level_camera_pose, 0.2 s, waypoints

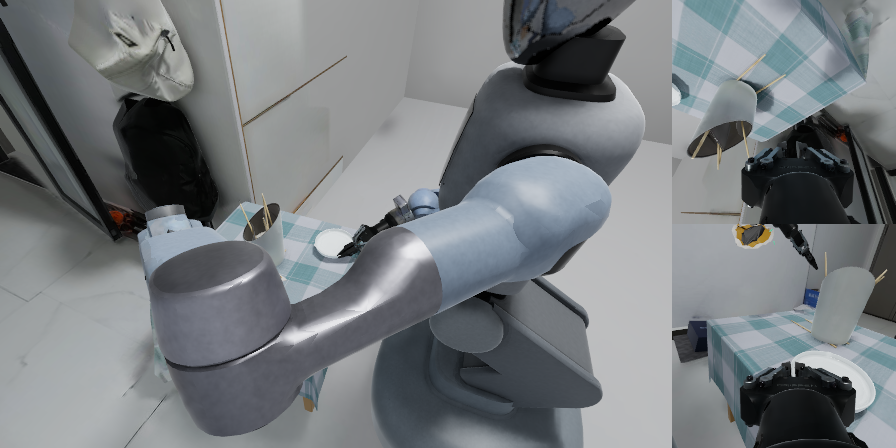R 12 745 694, -86 34 -38, -45 -13 88, 7. L -327 591 596, -22 68 70, -95 3 -32, 17. Camera 775, 0 67 75, 100 0 0
R503686424414534462455487588007 L418648399478568570405503468017

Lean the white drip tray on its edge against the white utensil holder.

R503683424414534462455486588000 L418648399478568570405503468018
